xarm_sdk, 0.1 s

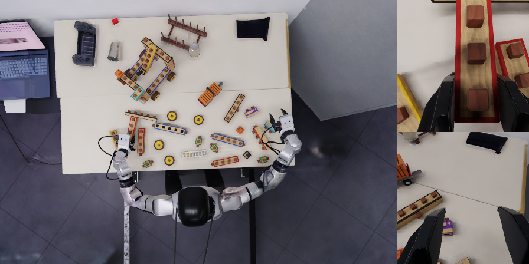R 352 -384 217, 85 22 -48, 27 -96 5, 51. L 314 310 53, 68 -19 -71, -29 -96 -2, 31. Camera 240 -24 1505, 5 -1 -100, -9 -100 0
right.set_servo_cartesian([352.2, -384.3, 217.3, 174.1, -60.9, 21.0])
right.set_gripper_position(519)
left.set_servo_cartesian([313.6, 309.6, 52.9, -178.1, -44.8, -18.3])
left.set_gripper_position(321)

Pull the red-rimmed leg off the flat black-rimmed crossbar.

right.set_servo_cartesian([353.1, -311.3, 203.7, 196.9, -61.9, 14.9])
right.set_gripper_position(509)
left.set_servo_cartesian([285.9, 260.1, 110.1, -166.0, -52.0, -39.5])
left.set_gripper_position(0)
